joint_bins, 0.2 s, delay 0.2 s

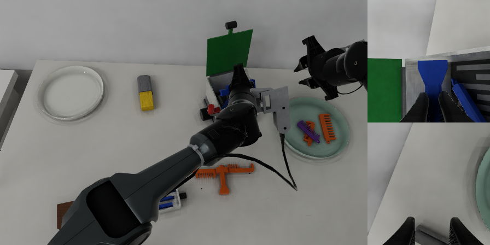R joints 4 126 -113 9 55 61, 568 -223 134, 44 20 -88, -76 -44 -48, 29. L joints -49 142 -129 49 41 8, 524 -77 123, 80 -13 -58, -60 -23 -77, 12. Camera 89 31 688, 50 4 -86, 7 -100 0

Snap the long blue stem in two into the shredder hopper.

128 128 128 128 128 128 82 128 126 133 132 124 125 82
